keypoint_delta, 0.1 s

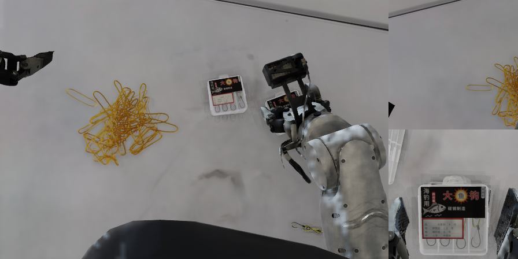R 172 994 285, -21 79 57, 94 0 35, 86. L -279 799 337, 37 55 74, 90 0 -44, 120. Camera 1032, 0 97 23, 100 0 0

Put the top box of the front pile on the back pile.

R501503499526500507474500489
